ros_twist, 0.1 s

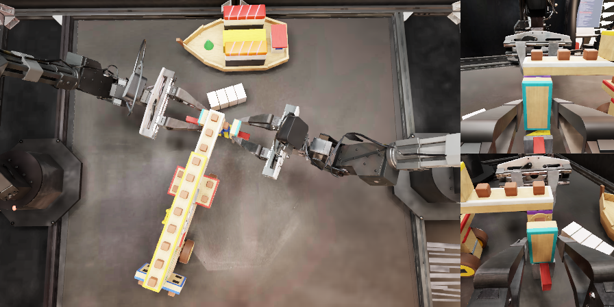R 97 -6 106, 34 91 -25, 94 -35 0, 31. L 127 78 94, -34 -94 -1, -94 34 -1, 31. Camera -29 15 697, 13 0 -99, -1 -100 0

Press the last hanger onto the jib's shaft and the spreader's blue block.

right_twist: {linear: {x: 0.000, y: 0.000, z: 0.000}, angular: {x: 0.00, y: 0.00, z: 0.00}}
right_gripper: {position: 0.000}
left_twist: {linear: {x: 0.000, y: 0.000, z: 0.000}, angular: {x: 0.00, y: 0.00, z: 0.00}}
left_gripper: {position: 0.000}
